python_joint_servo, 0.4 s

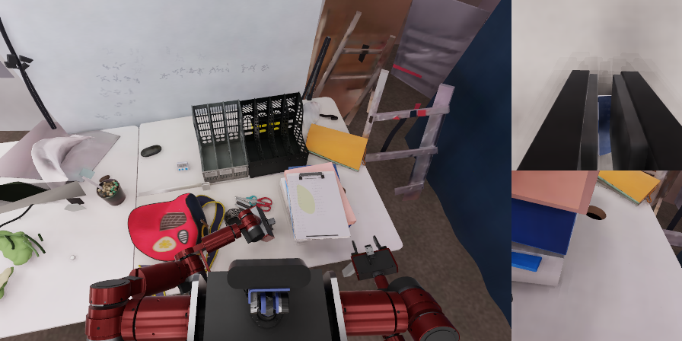R joints 52 -91 78 116 -51 -14 -153, 291 -438 161, 94 0 -35, 11 -95 30, 78. L joints -115 -123 149 -47 -9 62 7, 417 -54 22, 15 -39 -91, -94 -34 -1, 6. Camera -82 33 1311, 54 -2 -84, -3 -100 1
right.servo_j([0.910, -1.593, 1.369, 2.028, -0.887, -0.237, -2.676])
right.gripper.move(0.078)
left.servo_j([-2.009, -2.140, 2.592, -0.825, -0.157, 1.090, 0.130])
left.gripper.move(0.006)

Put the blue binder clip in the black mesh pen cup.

left.servo_j([-1.882, -2.070, 2.667, -1.067, -0.065, 1.262, -0.008])
